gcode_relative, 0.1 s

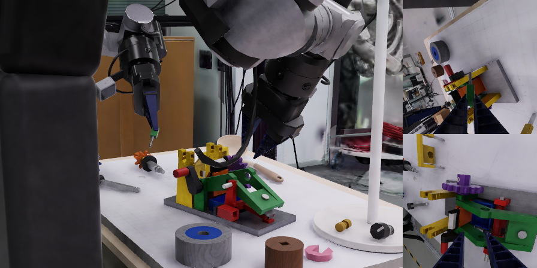R 316 -37 137, -1 59 -80, 37 -74 -56, 29. L 218 177 146, -19 -71 -68, 26 63 -73, 9. Camera -261 -909 385, 47 86 -21, 88 -48 0

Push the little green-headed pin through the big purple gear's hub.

T1 G91 G1 X0.0 Y0.0 Z0.0 A0.0 B0.0 C0.0 S29.6
T2 G91 G1 X2.6 Y-0.6 Z2.0 A-0.2 B-1.8 C-1.9 S0.0
